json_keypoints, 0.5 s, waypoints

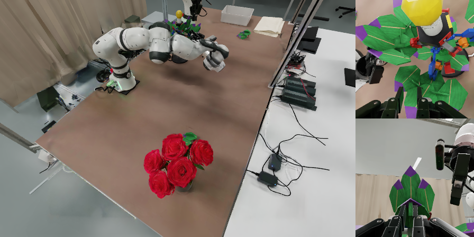R 315 -55 283, -85 26 46, 29 96 -1, 16. L 273 69 318, 15 -49 -86, -82 43 -38, 24. Camera 859 -1159 866, -32 51 -80, 86 50 -3
{"right": {"points": [416.9, -85.7, 227.3, 309.8, -72.0, 282.8, 320.3, -37.3, 282.6]}, "left": {"points": [255.0, 127.4, 421.8, 254.7, 78.7, 310.0, 290.5, 59.7, 326.7]}}

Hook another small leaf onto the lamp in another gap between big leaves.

{"right": {"points": [423.5, -87.1, 227.9, 316.8, -73.2, 284.2, 327.3, -38.3, 283.7]}, "left": {"points": [254.9, 127.7, 421.8, 254.6, 78.9, 310.0, 290.4, 60.0, 326.7]}}
